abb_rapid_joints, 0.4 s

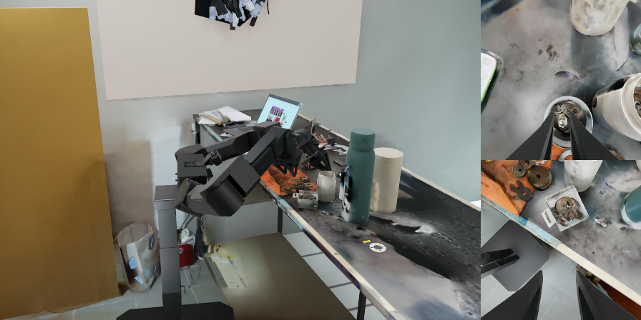R joints -152 64 115 -105 -125 2 89, 451 -277 164, 30 30 -90, 70 -71 0, 36. L joints 104 -10 -81 83 91 40 -65, 662 -79 85, 56 -37 -74, -56 -83 -1, 17. Torso joints 120. Base. Camera 76 -1732 756, 13 93 -34, 99 -13 0
T_ROB_R: MoveAbsJ [-152.2,63.8,115.0,-104.7,-125.1,2.1,88.6], vmax, fine, tool0;
T_ROB_R: g_MoveTo 36.2;
T_ROB_L: MoveAbsJ [104.2,-9.7,-80.7,82.9,90.7,40.3,-65.2], vmax, fine, tool0;
T_ROB_L: g_MoveTo 16.7;
Set_torso [120.0];
Set_base [0.0,0.0,0.0];

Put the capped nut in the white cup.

T_ROB_R: g_MoveTo 36.1;
T_ROB_L: MoveAbsJ [102.4,-9.1,-80.4,82.4,89.6,39.2,-64.5], vmax, fine, tool0;
T_ROB_L: g_MoveTo 9.7;
